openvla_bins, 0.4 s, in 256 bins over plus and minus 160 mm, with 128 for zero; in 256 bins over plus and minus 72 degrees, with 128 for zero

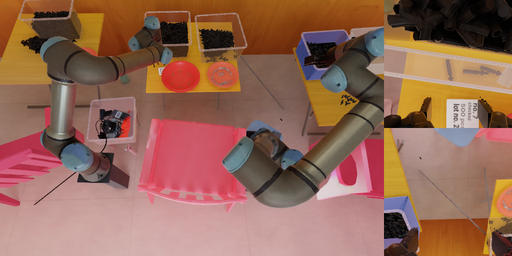R 518 -266 889, 0 -10 99, -100 -3 0, 87. L -208 -402 1344, -2 39 92, 98 -17 9, 59. Camera 1120, 2 -39 -92

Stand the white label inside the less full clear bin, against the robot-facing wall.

128 128 128 128 128 128 255 140 139 135 128 128 128 172
